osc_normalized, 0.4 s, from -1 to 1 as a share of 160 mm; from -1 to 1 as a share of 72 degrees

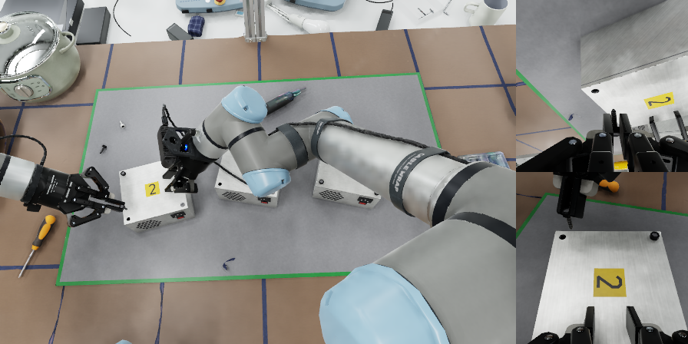R 484 213 96, -16 66 -74, 97 24 0, 32. L 418 314 129, -6 -68 -73, 98 -17 8, 10. Camera 180 -21 815, 41 3 -91, -3 -100 -4

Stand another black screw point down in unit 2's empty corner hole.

[0.000, 0.000, 0.000, 0.000, 0.000, 0.000, 0.27, -0.002, -0.001, -0.041, -0.004, 0.001, -0.002, 1.00]
